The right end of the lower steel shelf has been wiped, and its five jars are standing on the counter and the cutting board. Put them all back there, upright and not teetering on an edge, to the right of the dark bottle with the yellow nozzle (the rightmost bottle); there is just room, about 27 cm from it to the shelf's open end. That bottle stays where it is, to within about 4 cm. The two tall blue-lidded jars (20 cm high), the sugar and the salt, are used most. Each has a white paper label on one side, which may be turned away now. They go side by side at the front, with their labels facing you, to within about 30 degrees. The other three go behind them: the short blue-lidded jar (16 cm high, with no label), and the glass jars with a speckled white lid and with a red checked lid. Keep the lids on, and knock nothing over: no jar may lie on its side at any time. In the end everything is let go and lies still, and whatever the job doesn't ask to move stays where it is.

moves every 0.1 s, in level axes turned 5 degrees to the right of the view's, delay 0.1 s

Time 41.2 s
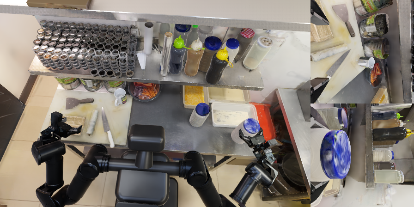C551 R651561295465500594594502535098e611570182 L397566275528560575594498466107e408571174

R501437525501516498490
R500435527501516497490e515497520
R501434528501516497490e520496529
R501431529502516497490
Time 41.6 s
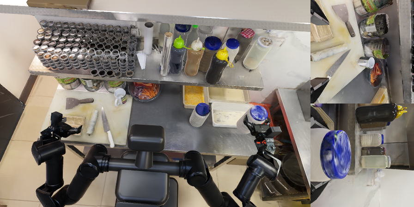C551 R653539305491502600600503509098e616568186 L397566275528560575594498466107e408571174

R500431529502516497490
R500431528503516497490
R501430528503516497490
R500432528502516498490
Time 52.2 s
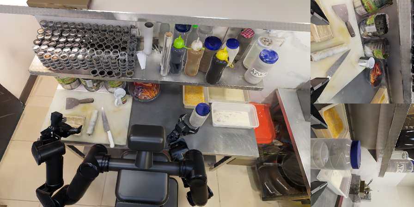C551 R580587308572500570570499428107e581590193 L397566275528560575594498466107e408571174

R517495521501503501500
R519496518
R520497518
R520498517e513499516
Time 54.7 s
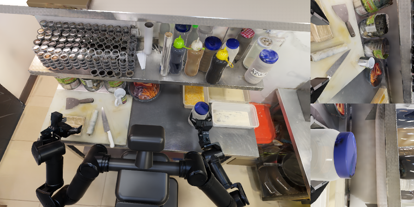C551 R584582322482500598598502518100e618566188 L397566275528560575594498466107e408571174

R500498496501468498490
R500497496501467498490
R500496497501467499490e513494531
R500498498502469499490e506503535
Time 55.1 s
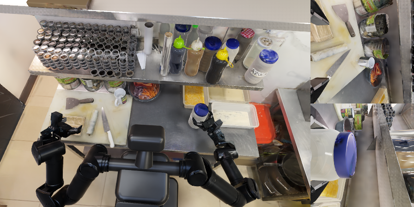C551 R582583318436501577577501564100e627558195 L397566275528560575594498466107e408571174

R501501499502470500490
R502501502502477500490
R502501505503485500490
R501500505502493500514
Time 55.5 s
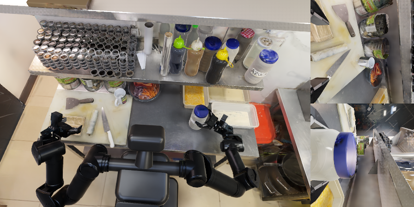C551 R581586315411501546546501589100e628560208 L397566275528560575594498466107e408571174

R501500505501499500508
R501500502501500500506
R501503500
R501503500
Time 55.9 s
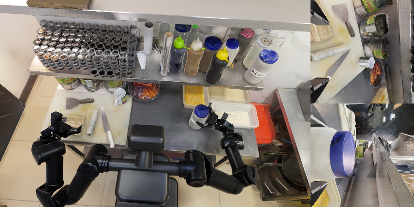C551 R581585317410500543543499590106e627562212 L397566275528560575594498466107e408571174

R501503500
R501502500
hold
hold
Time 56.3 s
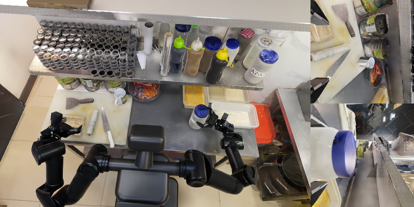C551 R582586317410500543543499590106e627561211 L397566275528560575594498466107e408571174

hold
R513499493
R526498487
R533500483499507500500
R532501480499512500500
R519503474499521500500
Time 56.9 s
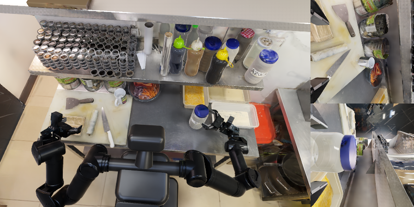C551 R592584312413499549549499587106e628559205 L397566275528560575594498466107e408571174

R510503474499530500500
R498506469497532501500e476495426
R495505470498533501500e465501429
R490500477500534502500
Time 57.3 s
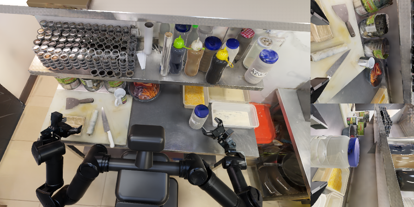C551 R596585305441500581581498559106e623555183 L397566275528560575594498466107e408571174

R485499482500534502500
R478498487500534502500
R476497491500534503500
R473496495501533503500
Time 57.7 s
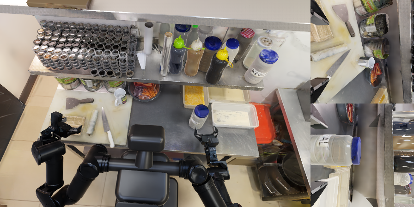C551 R592587299489501599599497511106e606560165 L397566275528560575594498466107e408571174

R472494498502533503500e438538496
R471493501502533503500e438542509
R471493502503534504500
R476493507503527503500
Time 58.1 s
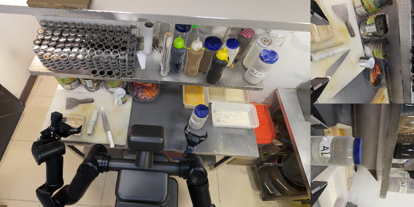C551 R583587297538500592592497462106e585573164 L397566275528560575594498466107e408571174

R481496511502521503500e469531535
R491498508501511502500e492517524
R494496507
hold
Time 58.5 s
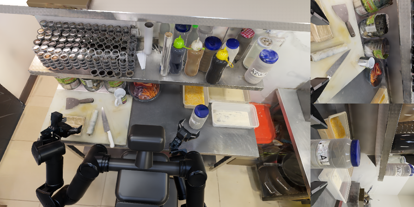C551 R577586299560500580580500440106e572584173 L397566275528560575594498466107e408571174

hold
hold
R504500511500505500500
R507500523500511500500
R512497527501509500500e501519539
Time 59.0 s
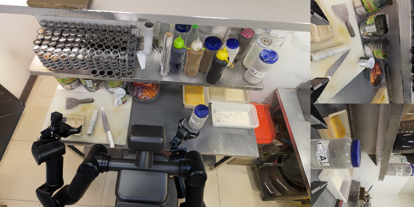C551 R578586302563500577577499437106e571585177 L397566275528560575594498466107e408571174

R516496526502504501500e518513534
R519495524
R520496522
R520498521e523503523
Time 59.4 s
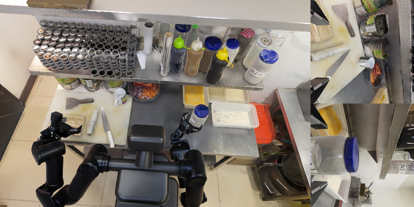C551 R584586311567500574574501433106e573590189 L397566275528560575594498466107e408571174

R520498520e529502524
R513496514500500498477
R506497506500500498477
R502499501500500499482e513498505
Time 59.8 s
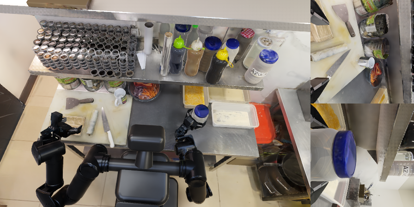C551 R590585318568500574574500432101e581591196 L397566275528560575594498466107e408571174

R501500500500500500484e512498504
R501499501500500499484
R500500500500500500484
hold
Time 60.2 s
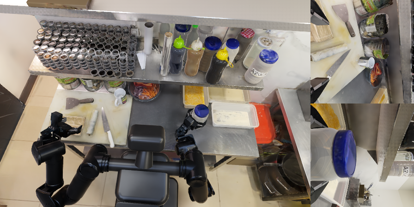C551 R590585318567500574574500433100e583591197 L397566275528560575594498466107e408571174

hold
R501488500
R501475500
R506457504502496500490
R511443508504492500490e527493509
R519434509504489499490e532491511
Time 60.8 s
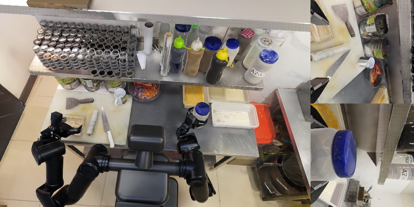C551 R591578319564504577577498436100e586590198 L397566275528560575594498466107e408571174

R522428510504487499490
R528425509505487499490
R532425509505487499490
R535426507505488498490
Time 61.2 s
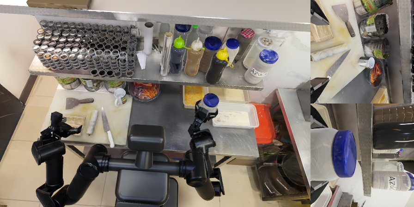C551 R599557324546505588589500454100e598586203 L397566275528560575594498466107e408571174

R535424505506488498490
R533424502505489498490
R533424500505490498490
R532423499505491498490
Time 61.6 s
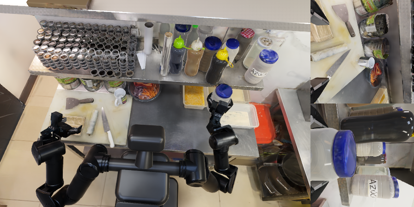C551 R609533327527504596596500473100e609580214 L397566275528560575594498466107e408571174

R530423498504491499490e536461539
R528424499504491499490e537453531
R527424499505492500490
R522439501504494499490
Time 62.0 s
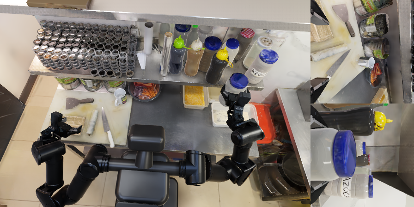C551 R618507327511503599599500489100e623565227 L397566275528560575594498466107e408571174

R517451502503495499490
R509472501502497500490e514475497
R504486499e507488496
R501496499
